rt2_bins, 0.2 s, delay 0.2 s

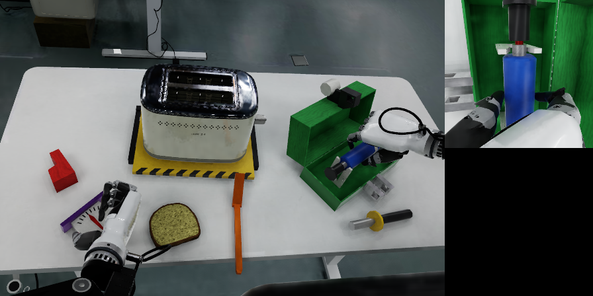R 471 -246 69, 16 15 -98, 83 52 21, 34, tips 23 127 185, 26 179 204, 3 129 154, -17 138 147, -37 148 142. L 350 323 70, 59 62 -51, 72 -69 -2, 81, tips -39 81 194, -42 193 201, -4 124 152, 14 136 145, 32 148 139. Camera -3 196 690, 62 -16 -77, -11 -99 12

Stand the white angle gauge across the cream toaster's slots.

0 128 129 125 128 128 128 255 128 128 128 128 128 128 128 128 128 128 128 128 128 128 128 128 128 128 128 128 128 28 128 128 128 128 128 128 128 128 128 128 128 128 128 128 128
